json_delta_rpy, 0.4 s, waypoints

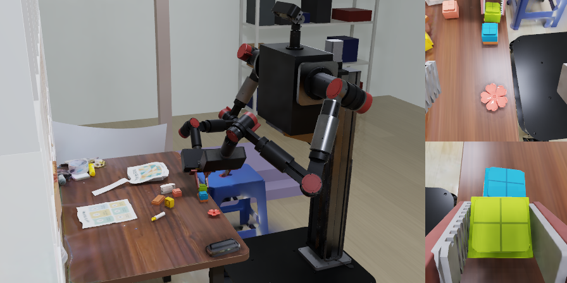R 361 -50 47, 12 73 -67, 99 -6 12, 31. L 369 140 183, -7 -68 -73, -100 10 0, 69. Camera 946 1676 904, -32 -88 -34, -94 34 0

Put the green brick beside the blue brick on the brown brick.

{"right": {"position": {"x": -1.9, "y": -0.2, "z": -5.3}, "rotation": {"roll": 0.4, "pitch": 0.0, "yaw": 0.0}, "grip": 0.28}, "left": {"position": {"x": 0.1, "y": 0.1, "z": -0.2}, "rotation": {"roll": 0.1, "pitch": 0.0, "yaw": 0.1}}}
